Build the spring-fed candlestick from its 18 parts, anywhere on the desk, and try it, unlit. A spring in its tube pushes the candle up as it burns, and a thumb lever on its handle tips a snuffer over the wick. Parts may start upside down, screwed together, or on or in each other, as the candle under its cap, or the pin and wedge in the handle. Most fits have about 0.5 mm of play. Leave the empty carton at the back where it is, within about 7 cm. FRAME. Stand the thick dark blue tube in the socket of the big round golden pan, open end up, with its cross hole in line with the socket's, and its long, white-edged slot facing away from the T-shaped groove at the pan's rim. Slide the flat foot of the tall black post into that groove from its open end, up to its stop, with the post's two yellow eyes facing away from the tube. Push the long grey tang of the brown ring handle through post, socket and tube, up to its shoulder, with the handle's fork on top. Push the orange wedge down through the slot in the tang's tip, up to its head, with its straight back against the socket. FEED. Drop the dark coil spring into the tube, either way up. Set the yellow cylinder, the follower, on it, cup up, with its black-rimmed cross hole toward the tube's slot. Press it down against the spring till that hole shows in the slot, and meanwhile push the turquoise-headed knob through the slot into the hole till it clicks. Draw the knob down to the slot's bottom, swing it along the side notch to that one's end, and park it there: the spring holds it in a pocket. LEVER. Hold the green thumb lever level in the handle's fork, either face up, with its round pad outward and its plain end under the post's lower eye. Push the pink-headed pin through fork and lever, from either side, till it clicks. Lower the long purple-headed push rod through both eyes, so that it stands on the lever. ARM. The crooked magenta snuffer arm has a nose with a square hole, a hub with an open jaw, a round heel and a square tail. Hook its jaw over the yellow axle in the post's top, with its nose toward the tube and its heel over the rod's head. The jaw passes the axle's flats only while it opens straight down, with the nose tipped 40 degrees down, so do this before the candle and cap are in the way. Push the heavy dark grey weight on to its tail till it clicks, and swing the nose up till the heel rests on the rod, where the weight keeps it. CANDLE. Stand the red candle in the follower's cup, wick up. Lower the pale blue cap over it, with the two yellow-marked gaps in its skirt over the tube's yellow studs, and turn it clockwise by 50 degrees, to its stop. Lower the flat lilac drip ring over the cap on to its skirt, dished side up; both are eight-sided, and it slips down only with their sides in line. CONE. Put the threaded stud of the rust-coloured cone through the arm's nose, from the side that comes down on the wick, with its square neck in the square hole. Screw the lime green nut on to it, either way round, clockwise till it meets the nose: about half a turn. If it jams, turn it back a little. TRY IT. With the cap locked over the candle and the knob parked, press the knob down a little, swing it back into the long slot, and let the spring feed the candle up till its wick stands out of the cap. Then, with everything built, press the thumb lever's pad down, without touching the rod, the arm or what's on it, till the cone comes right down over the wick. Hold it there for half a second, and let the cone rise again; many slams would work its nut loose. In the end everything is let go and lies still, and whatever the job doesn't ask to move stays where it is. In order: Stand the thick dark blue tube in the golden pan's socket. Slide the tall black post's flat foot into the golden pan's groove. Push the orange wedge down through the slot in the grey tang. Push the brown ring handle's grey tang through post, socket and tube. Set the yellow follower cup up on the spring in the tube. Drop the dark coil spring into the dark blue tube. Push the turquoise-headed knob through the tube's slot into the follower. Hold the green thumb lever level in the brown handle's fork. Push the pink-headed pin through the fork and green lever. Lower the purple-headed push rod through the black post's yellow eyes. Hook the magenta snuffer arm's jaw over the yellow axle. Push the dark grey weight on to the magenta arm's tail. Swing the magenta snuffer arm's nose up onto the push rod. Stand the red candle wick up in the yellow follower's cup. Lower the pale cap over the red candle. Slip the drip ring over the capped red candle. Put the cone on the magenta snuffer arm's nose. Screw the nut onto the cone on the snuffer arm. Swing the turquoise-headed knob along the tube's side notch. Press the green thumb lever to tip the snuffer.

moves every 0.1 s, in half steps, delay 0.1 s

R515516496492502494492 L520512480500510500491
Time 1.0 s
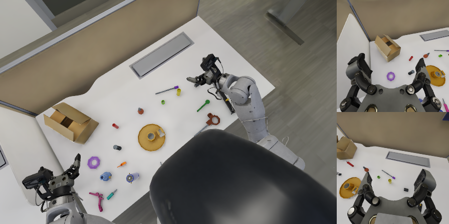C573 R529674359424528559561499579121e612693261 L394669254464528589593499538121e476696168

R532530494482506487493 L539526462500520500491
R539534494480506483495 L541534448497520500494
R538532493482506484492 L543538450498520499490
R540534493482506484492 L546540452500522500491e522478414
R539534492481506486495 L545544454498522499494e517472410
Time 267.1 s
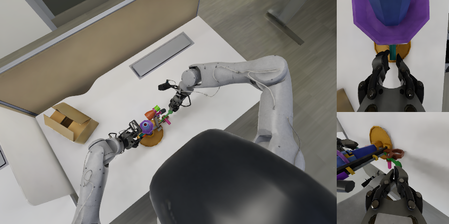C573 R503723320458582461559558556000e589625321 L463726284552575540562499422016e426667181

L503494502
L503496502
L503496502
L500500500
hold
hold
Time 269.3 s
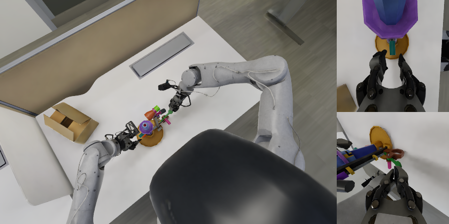C573 R503723320458582461559558556000e589625321 L459718280552575540562499422029e422662178

L475466484
L489488494e491482496
Le494488501
hold
hold
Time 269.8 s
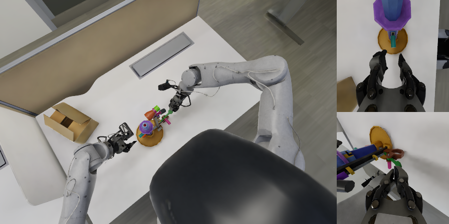C573 R503723320458582461559558556000e589626321 L455714278552575541562499422029e420658175

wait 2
R503516500500502500500
R506530499498506499500
R507534498
R504530498
R501526498
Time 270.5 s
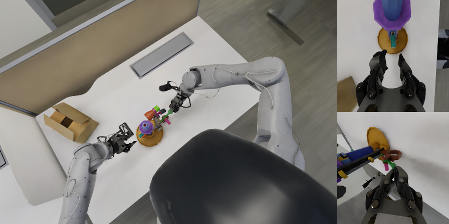C573 R504728320456582462561558554000e589628321 L455714278552575541562500422029e420657175

R501526498
R506530499
R507532498
R504528498
R502524497
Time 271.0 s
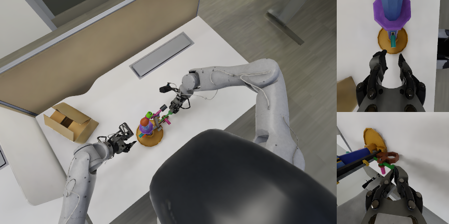C573 R504734320456581462561558554000e587631321 L455714278552575541562500422029e420657175

R502518497
R501516498e501516498
R501518498e501516498
R501514498
R501512498
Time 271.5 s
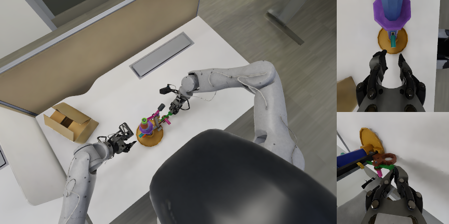C573 R504738320457582462561558554000e586633321 L455714278552575541562500422029e420657175

R498512499
R500508497
R500504497
hold
hold
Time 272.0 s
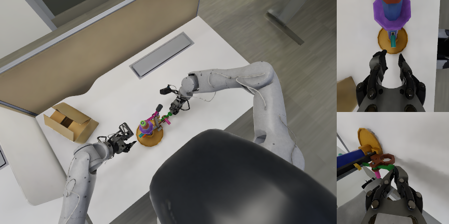C573 R504739320457582462561558554000e586634321 L455714278552575541562500422029e420657175

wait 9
R500490500
R500480500
R500474503
R502472504
R500474503
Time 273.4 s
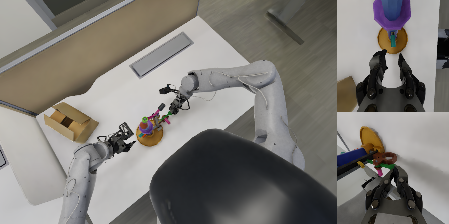C573 R504735319457582462561558554000e587632321 L455714278552575541562500422029e420657175

R500474503
R500476503
R500478503
R500480503
R502482504
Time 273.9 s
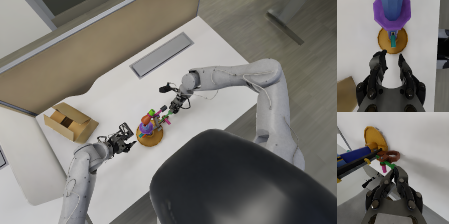C573 R504730319457582461561558555000e589630321 L455714278552575541562500422029e420657175

R504480505
R507478508
R517470518
R525460526
R534454535e546492492
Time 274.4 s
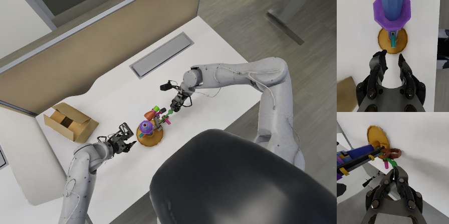C573 R507724321457582461561558554000e593627321 L455714278552575541562500422029e420657175

R538448539e548494489
R521466528
R505486514
R500496503
hold
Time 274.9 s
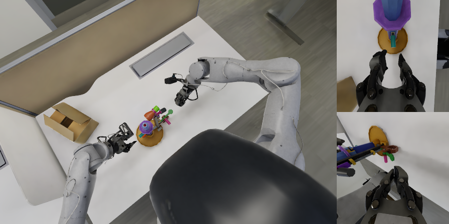C573 R512718326457582462561558554000e599626319 L455714278552575541562500422029e420657175

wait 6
R500500500500500500540
R500500500500500500540
R500500500500500500540
R500500500500500500521
R500500500500500500508
hold
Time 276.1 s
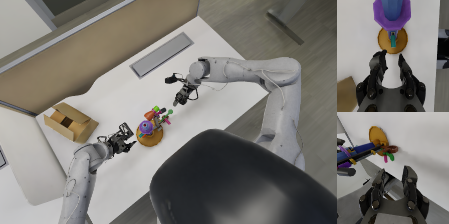C573 R512718326457582462561558554049e599626319 L455714278552575541562500422029e420657175

hold
hold
hold
hold
hold
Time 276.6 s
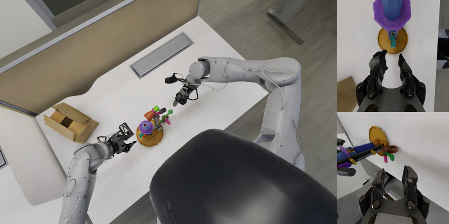C573 R512718326457582462561558554049e599626319 L455714278552575541562500422029e420657175

hold
hold
hold
hold
hold
